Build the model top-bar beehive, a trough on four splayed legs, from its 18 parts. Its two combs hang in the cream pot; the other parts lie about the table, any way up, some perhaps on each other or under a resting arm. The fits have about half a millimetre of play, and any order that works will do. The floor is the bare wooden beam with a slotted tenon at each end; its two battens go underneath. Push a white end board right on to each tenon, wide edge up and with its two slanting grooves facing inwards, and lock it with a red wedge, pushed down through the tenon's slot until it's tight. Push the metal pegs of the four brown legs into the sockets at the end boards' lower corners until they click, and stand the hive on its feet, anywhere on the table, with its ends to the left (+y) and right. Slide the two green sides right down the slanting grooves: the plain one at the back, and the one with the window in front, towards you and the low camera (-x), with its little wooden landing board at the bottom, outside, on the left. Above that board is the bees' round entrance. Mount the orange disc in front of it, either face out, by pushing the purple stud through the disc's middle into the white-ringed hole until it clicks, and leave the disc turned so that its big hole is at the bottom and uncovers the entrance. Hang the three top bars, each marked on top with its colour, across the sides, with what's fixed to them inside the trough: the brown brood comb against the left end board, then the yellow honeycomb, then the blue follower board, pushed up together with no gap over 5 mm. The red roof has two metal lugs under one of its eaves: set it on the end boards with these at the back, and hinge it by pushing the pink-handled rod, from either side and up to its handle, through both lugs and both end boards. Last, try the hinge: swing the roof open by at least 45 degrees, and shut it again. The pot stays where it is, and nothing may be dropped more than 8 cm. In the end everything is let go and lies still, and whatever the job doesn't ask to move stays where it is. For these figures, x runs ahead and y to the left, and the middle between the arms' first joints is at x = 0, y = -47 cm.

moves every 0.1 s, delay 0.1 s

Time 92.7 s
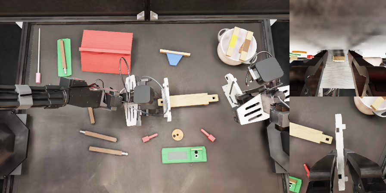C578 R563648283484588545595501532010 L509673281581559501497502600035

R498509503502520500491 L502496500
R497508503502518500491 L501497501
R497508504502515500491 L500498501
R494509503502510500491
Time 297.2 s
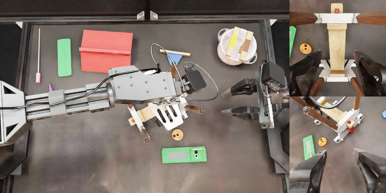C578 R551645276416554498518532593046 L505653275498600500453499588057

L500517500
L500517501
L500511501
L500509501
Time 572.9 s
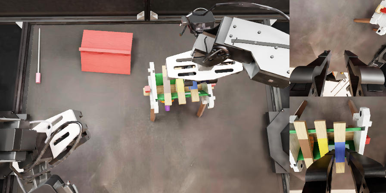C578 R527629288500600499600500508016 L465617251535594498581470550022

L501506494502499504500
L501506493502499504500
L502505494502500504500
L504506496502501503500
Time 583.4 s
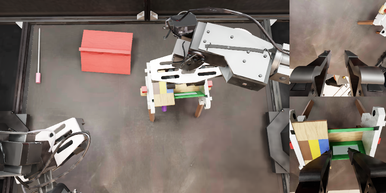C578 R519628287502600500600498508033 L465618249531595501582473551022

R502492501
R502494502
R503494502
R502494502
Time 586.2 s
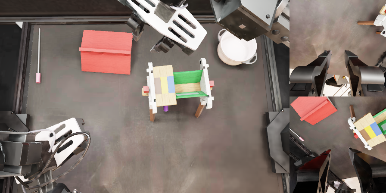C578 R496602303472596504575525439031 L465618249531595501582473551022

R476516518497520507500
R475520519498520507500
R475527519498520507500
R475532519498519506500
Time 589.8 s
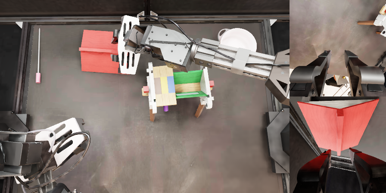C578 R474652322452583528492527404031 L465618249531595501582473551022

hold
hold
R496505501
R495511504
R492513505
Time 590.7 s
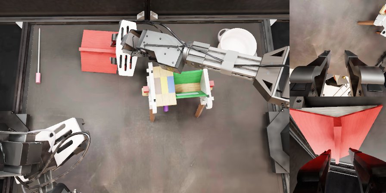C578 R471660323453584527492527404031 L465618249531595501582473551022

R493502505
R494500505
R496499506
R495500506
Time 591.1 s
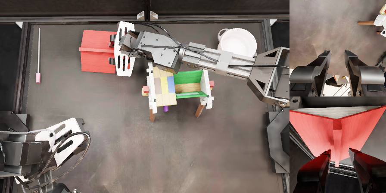C578 R470662324453584527492527404031 L465618249531595501582473551022

R496500506
R496500505
R497497505
R497495504
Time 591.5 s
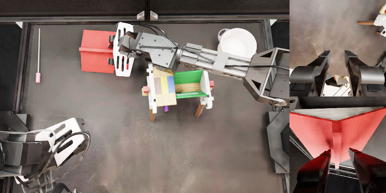C578 R469664324453584527492527404031 L465618249531595501582473551022

R499495505
R498495504
R498495504
R498494504
R500496504
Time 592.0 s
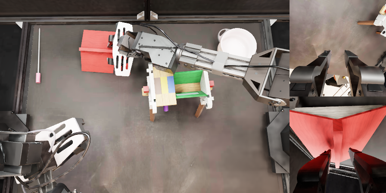C578 R468663324452583528492527404031 L465618249531595501582473551022

R500497503
R500498502
R500498502
hold
hold
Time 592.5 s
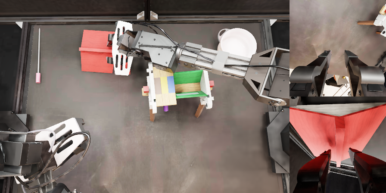C578 R468662325452583528492527404031 L465618249531595501582473551022

hold
hold
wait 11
R501500500500501500469
R500500499500500500469
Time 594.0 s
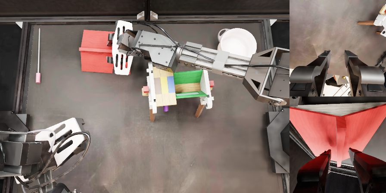C578 R468662325452583528492527404017 L465618249531595501582473551022

R500501499500500500483
R500501499499500500491
R501501500500501499491
R501501499500500499491
hold
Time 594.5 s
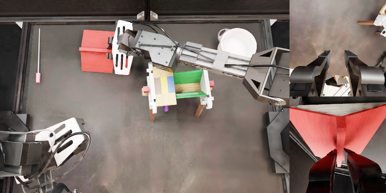C578 R468662325452583528491527404010 L465618249531595501582473551022

hold
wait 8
R499483500
R500467500
R498448501
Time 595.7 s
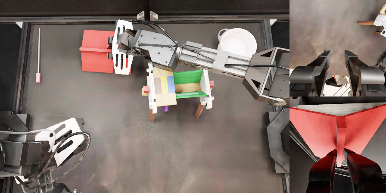C578 R469661325454585527492527404010 L465618249531595501582473551022

R495430502500501503491
R500425499500501503491
R506425496499500503491
R514428490498499503491
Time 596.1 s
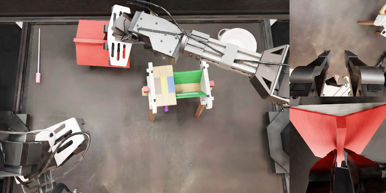C578 R470641325455585526492526404010 L465618249531595501582473551022

R520430487497498502491
R528436484497497502491
R533442481496497502491
R540450477495497502491
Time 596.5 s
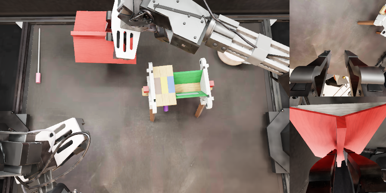C578 R477620318453586521497522402010 L465618249531595501582473551022

R545461474493497500491
R544474475493498500491
R540483477494498500491
R535489479495498500491
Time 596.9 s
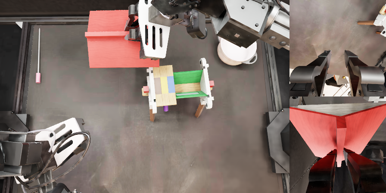C578 R492609310452587513500515401010 L465618249531595501582473551022

R535493478495498500491
R536496477494499500491
R535497477494499500491
R535501477495498500491
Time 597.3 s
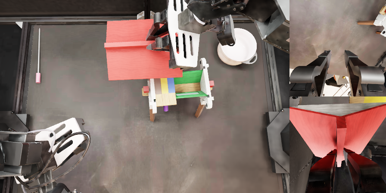C578 R502606303452587507503510401010 L465618249531595501582473551022

R535504478495499500491
R533504478495499500491
R530507479494499500491
R526508482495499500491
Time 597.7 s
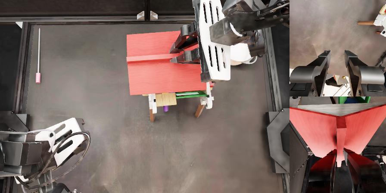C578 R515604294451587501507505400010 L465618249531595501582473551022

R522509485495500499491
R513509492497501499491
R510512494497501499491
R508515496
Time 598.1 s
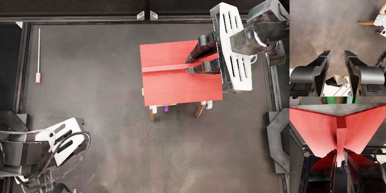C578 R521605290450587498508503400010 L465618249531595501582473551022

R507516496497501499491
R505515497
R503515499
R502515500
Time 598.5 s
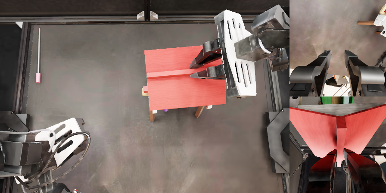C578 R523608288450587497508502400010 L465618249531595501582473551022

R500515501
R500516502
R500513502
R500510502
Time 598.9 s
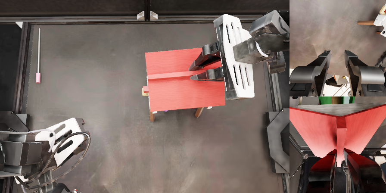C578 R523610288450586497508502400010 L465618249531595501582473551022

R500509502
R500508502
R500508501
R499507502
R499506502
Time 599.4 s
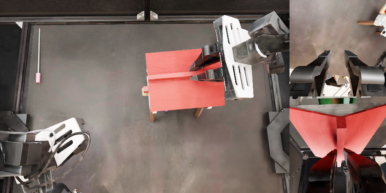C578 R524611288450587497507501400010 L465618249531595501582473551022

R500504500
R500503500
hold
hold
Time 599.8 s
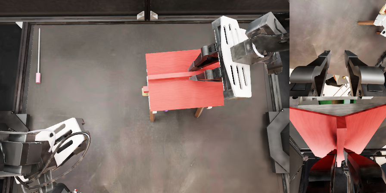C578 R523612289451587497507500400010 L465618249531595501582473551022

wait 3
R499501500500499500491
R498503500
R499503500
hold
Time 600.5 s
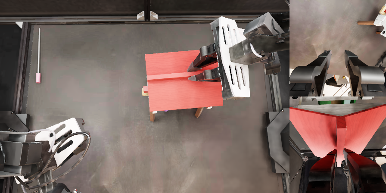C578 R523613289451587496507500400010 L465618249531595501582473551022

hold
hold
R500501500
R500502500
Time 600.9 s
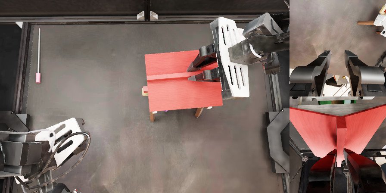C578 R523613289451587496508500400010 L465618249531595501582473551022

R500503499
R500502500
R500503500
R499503499
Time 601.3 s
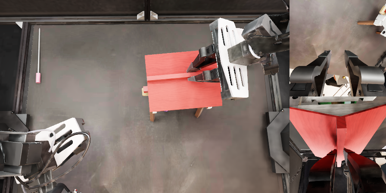C578 R523614289451587496508500400010 L465618249531595501582473551022

R500505499
R500507500
R499506499
R500506500
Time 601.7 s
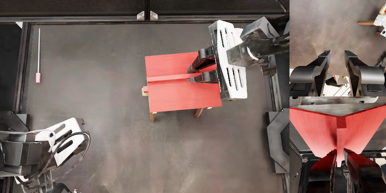C578 R523616289451587496508500400010 L465618249531595501582473551022

R499507500
R499506499
R500507500
R500507500
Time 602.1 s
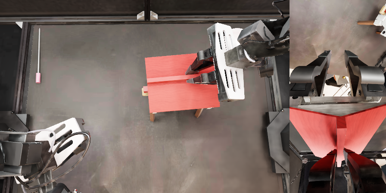C578 R523619289451587496508500400010 L465618249531595501582473551022

R500507500
R499507500
R499507499
R500506500
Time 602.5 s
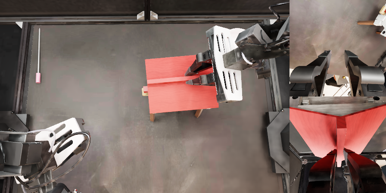C578 R523621289451587496508500400010 L465618249531595501582473551022

R499504499
R501504499
R501503500
R500500500500500500491
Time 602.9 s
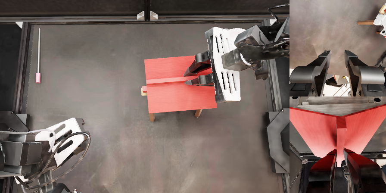C578 R523622289450586496507500400010 L465618249531595501582473551022

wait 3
R500499500500500500515
R500499500500500500515
R500500500500500500512
hold
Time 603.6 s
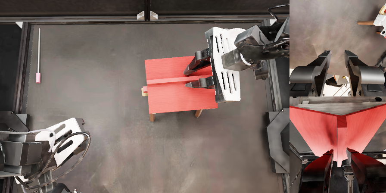C578 R523622289450586496507500400023 L465618249531595501582473551022

hold
hold
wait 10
R507487501 L491506511500501501512
R513473502501499500500 L483513522500503503512
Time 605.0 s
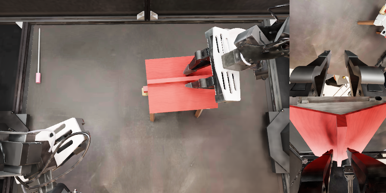C578 R523622289451587496507499400023 L464619249530595501583473550027

R512472503 L484512523500502502507
R493478510505496504500 L482513525500502502500
R476485517508492505500 L479516526500503503500
R468488521509491505500 L477518530500503503500
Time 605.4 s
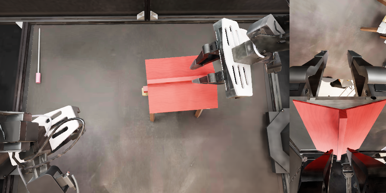C578 R523615291449586497512503401023 L458623258527596500586476545034

R464491522509491506500 L475519532500503503500
R461494522510491506500 L475519531500503503500
R461497521510491506500 L476519530500503503500
R461497521511491506500 L475520529500503504500
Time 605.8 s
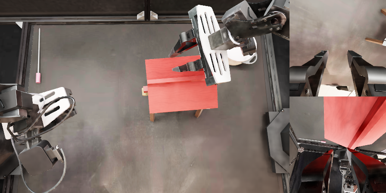C578 R512615297445584499522513403023 L451628267524597499589478540034

R460498520511490506500 L475519529499503504500
R460499517510490506500 L474519529499503504500
R460499517511490506527 L474520530500503504500
R459499516511490506527 L474521530500503504500
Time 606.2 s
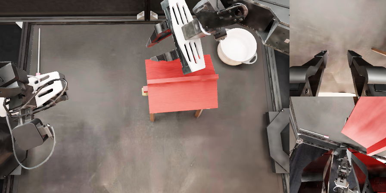C578 R498617306441580502533527409034 L442635279520598499592482534034

R460500515511490506516 L475520529499503504500
R460501515512490506500 L475521529499503504500
R460502515513491506500 L474522529499503504500
R460502514513491506500 L475522528499503504500
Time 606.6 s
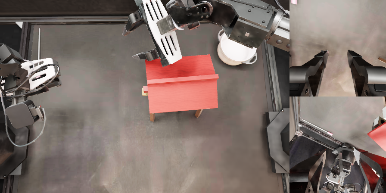C578 R485622312436577505541539418049 L434641290516599499595485528034

R461502513513490506500 L474523527498503505500
R461502513513490507500 L473524527498503505500
R462503513513491506500 L473523527499503505500
R463503513513491506500 L473523527499504505500
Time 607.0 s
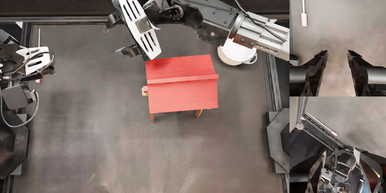C578 R473628317432573508547552428049 L426647301512599499597488523034

R463503511514491506500 L473522527499504505500
R464502510514491507500 L473521527499503505500
R467502509513492506500 L474520529499503504500
R469501508513492506500 L475519530500504504500
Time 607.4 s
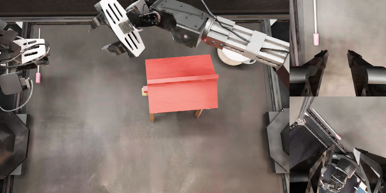C578 R463635322429569511552562441049 L418654310507600498598493518034

R471500507513493506500 L476518529500504504500
R480492503509496505500 L483512519500502503500
R483490500507496504500 L486510515500502502500
R484489500508496504500 L486510514500502502500
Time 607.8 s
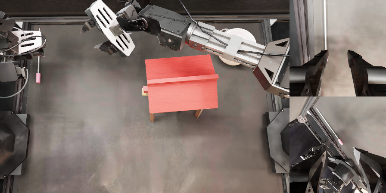C578 R457640324427567513553568449049 L412658317504600498599496514034

R484489501508496505500 L485510515500502502500
R485488500507496505500 L486508514
R488485499506497504500 L490505509
R489484498505497504500 L492505506499501502500
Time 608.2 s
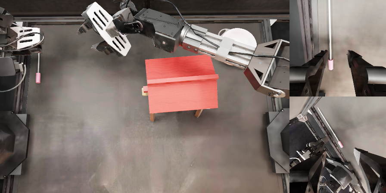C578 R454643325426565514554571455049 L408661322503600499599497512034

R490484498505497504500 L493504505
R490484498505498504500 L492505506
R490484498505498504500 L491504505499501501500
R490485497505498504500 L491504506
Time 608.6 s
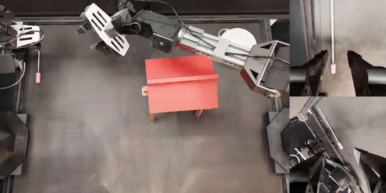C578 R452645326425564515554573457049 L407663325501600498599499510034

R489483497505497504500 L492504506500501501500
R491481497504498503500 L494503504
R492481496504498503500 L495503501
R494480497503499503500 L495501500
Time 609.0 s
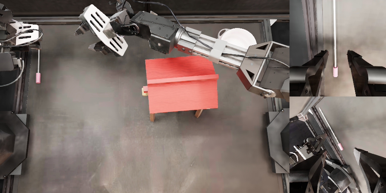C578 R451645326425564515554574459049 L405663326501600499600499509034

R494480496503499503500 L497501499
R494479497503499504500 L497501499
R494479496503498504500 L496501499
R495481497503499503500 L497501499
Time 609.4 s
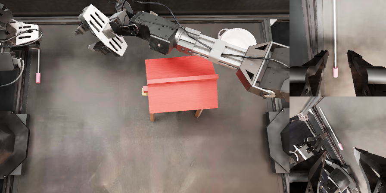C578 R451645326424563515554574460049 L405664326501600499600499509034

R497483498502499503500 L498501499
R498486499
R500489501
R500494501
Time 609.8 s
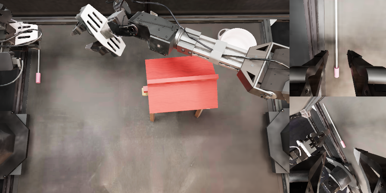C578 R450642325423562515553576462049 L405664326501600498600499509034

R500497501
R500498501
R500498501
hold
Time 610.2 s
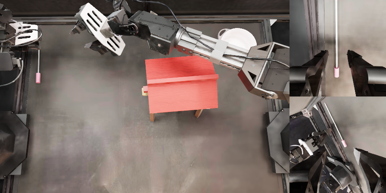C578 R450641325422561515552576462049 L405664326501600498600500509034

R501499502
R501500502
hold
L499503500
L499506500
L499506500
L500508498
L500509498
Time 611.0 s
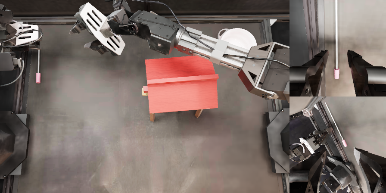C578 R450641325422561515552576462049 L404665327501600499600499509034

L499509498
L499508498
R500502500 L499509498
L499508498
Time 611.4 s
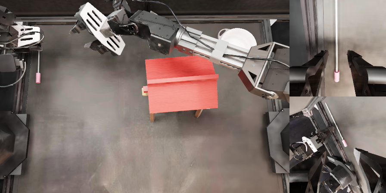C578 R450641325422561515552576462049 L404668327501600499600499509034

L500508498
L500509497
L500508497
R500502500 L500508497
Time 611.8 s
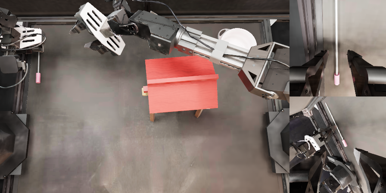C578 R450641325422561515552576462049 L404670326501600499600499509034

L500509497
L500508499
L499507498
L499507498
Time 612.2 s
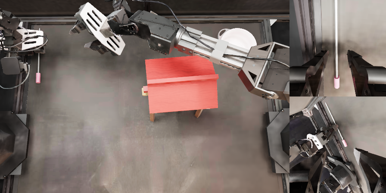C578 R450640325422561515552576462049 L404673326501600499600499509034

L499507497
L499506497
L500505498
L500505498
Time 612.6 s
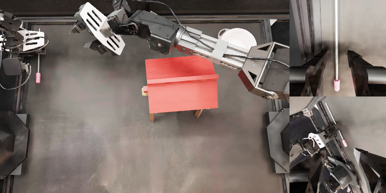C578 R450640325422561515552576462049 L404674326501600499600499509034

L499506497
L500505498
L500505498
L500500500
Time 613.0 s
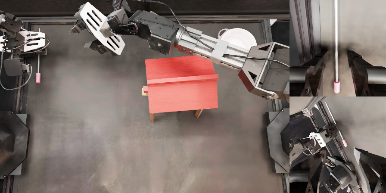C578 R450640325422561515552576462049 L404675326501600499600499509034

R501503500
R500501499 L500499500
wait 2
L500500501501500500466
L500500501501500500466
